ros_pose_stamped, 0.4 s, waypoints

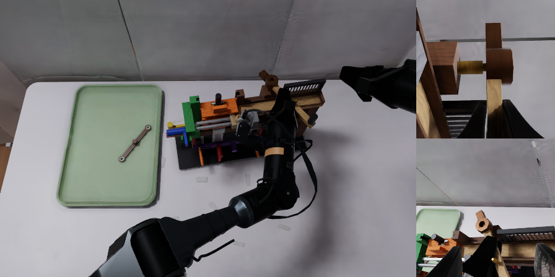R 391 -244 404, 71 46 -53, 25 -87 -42, 50. L 443 -152 252, 99 -16 1, -1 1 100, 10. Camera 67 12 864, 41 -1 -91, -1 -100 0
right_pose: {position: {x: 0.3910, y: -0.2435, z: 0.4044}, orientation: {x: -0.876, y: -0.026, z: -0.411, w: 0.253}}
right_gripper: {position: 0.0503}
left_pose: {position: {x: 0.4433, y: -0.1525, z: 0.2524}, orientation: {x: 0.533, y: 0.458, z: 0.461, w: 0.541}}
left_gripper: {position: 0.0100}

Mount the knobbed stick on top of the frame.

right_pose: {position: {x: 0.3909, y: -0.2432, z: 0.4047}, orientation: {x: -0.876, y: -0.027, z: -0.411, w: 0.253}}
right_gripper: {position: 0.0513}
left_pose: {position: {x: 0.4424, y: -0.1535, z: 0.2413}, orientation: {x: 0.533, y: 0.461, z: 0.460, w: 0.540}}
left_gripper: {position: 0.0067}
